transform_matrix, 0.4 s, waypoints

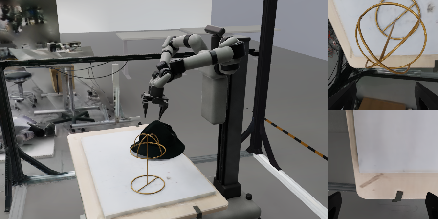R 306 -180 193, 2 0 -100, 100 0 2, 89. L 486 376 352, 22 9 -97, -96 18 -21, 61. Camera 906 1706 891, -32 -88 -34, -94 34 0
right matrix: -0.002 1.000 0.019 0.306 1.000 0.002 0.000 -0.180 0.000 0.019 -1.000 0.193; gripper: 0.089
left matrix: -0.151 -0.963 0.224 0.486 -0.980 0.175 0.093 0.376 -0.129 -0.205 -0.970 0.352; gripper: 0.061

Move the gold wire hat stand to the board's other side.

left matrix: -0.157 -0.963 0.219 0.493 -0.979 0.181 0.094 0.382 -0.130 -0.200 -0.971 0.357; gripper: 0.062
